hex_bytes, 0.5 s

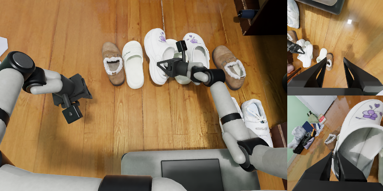R 77 814 489, -81 40 44, 59 61 53, 14. L -195 683 272, 33 94 1, -88 31 -37, 48. Camera 977, 1 92 39, 100 -1 0

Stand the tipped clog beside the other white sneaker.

7837737019345E845EFFF800800800800800800768
